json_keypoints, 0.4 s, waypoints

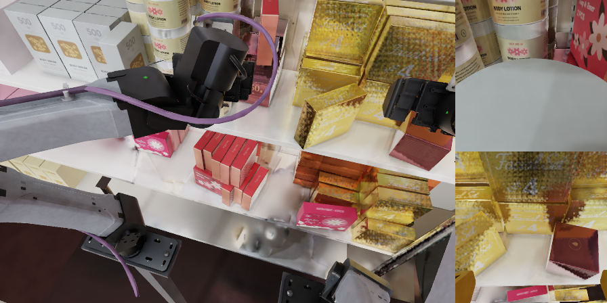R 275 -269 204, 85 -2 -53, -2 -100 1, 93. L 290 105 195, 95 18 -24, 18 -98 -5, 90. Camera -140 -46 498, 59 18 -78, 29 -96 0
{"right": {"points": [173.1, -266.9, 267.3, 275.8, -213.0, 203.1, 273.7, -326.0, 204.3]}, "left": {"points": [176.2, 82.7, 224.7, 300.1, 50.7, 192.5, 280.8, 158.6, 198.3]}}

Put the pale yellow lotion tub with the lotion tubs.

{"right": {"points": [172.9, -266.9, 267.3, 275.8, -213.0, 203.1, 273.7, -326.0, 204.4]}, "left": {"points": [181.8, 76.4, 241.1, 308.0, 68.5, 220.0, 281.2, 154.8, 221.0]}}
